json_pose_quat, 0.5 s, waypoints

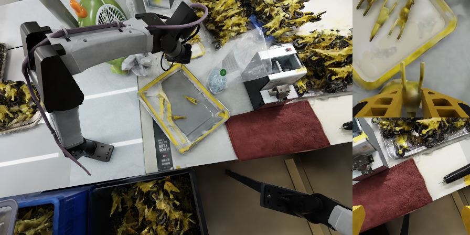R 280 -443 303, 47 -1 -88, 0 -100 1, 94. L 458 97 80, 51 -10 -86, -5 -99 9, 16. Camera 78 2 540, 24 13 -96, 23 -97 -7
{"right": {"position": [0.280, -0.443, 0.303], "rotation": [0.005, 0.970, 0.001, 0.241], "gripper": 0.094}, "left": {"position": [0.458, 0.097, 0.080], "rotation": [0.049, 0.964, -0.013, 0.263], "gripper": 0.016}}

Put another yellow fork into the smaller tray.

{"right": {"rotation": [0.005, 0.970, 0.001, 0.242]}, "left": {"position": [0.541, 0.140, 0.085], "rotation": [0.073, 0.942, -0.112, 0.307], "gripper": 0.000}}
